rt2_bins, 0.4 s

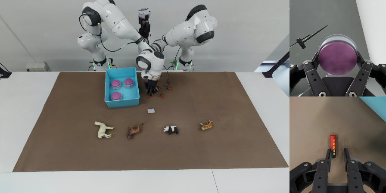R 402 46 25, 13 -12 -98, -71 -71 0, 26. L 80 2 479, 2 1 100, -92 -39 2, 80. Camera 1052 -27 891, -58 3 -81, 2 100 2

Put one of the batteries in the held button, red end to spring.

0 128 128 125 128 128 128 179 128 128 128 128 128 128 140
